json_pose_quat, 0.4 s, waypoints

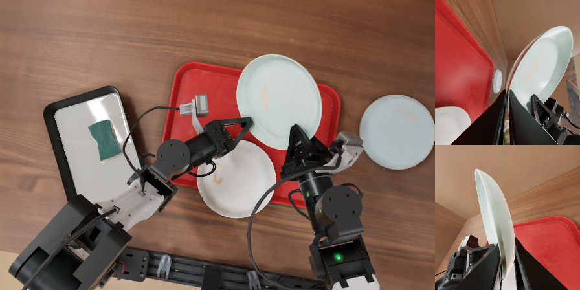R 350 -108 189, 87 35 -35, 11 -83 -55, 14. L 356 -12 132, 63 -76 -15, 10 -11 99, 5. Camera 260 31 842, 6 1 -100, 18 -98 0
{"right": {"position": [0.350, -0.108, 0.189], "rotation": [0.277, -0.816, 0.103, -0.496], "gripper": 0.014}, "left": {"position": [0.356, -0.012, 0.132], "rotation": [0.615, 0.711, 0.259, 0.222], "gripper": 0.005}}

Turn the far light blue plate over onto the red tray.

{"right": {"position": [0.350, -0.110, 0.189], "rotation": [0.273, -0.817, 0.101, -0.497], "gripper": 0.000}, "left": {"gripper": 0.040}}
